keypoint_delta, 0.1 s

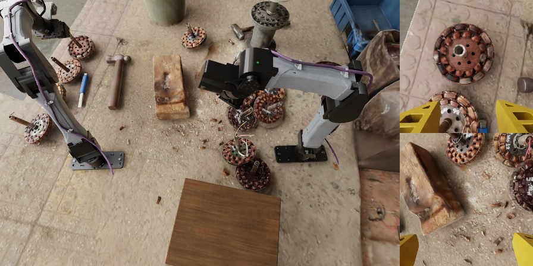R 69 590 425, -16 82 55, 84 40 -36, 78. L -573 662 755, 1 83 55, 100 -4 5, 44. Camera 844, 0 91 42, 100 0 0

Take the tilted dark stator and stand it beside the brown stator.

R518513497532529492553491487 L513464451514502492505506496
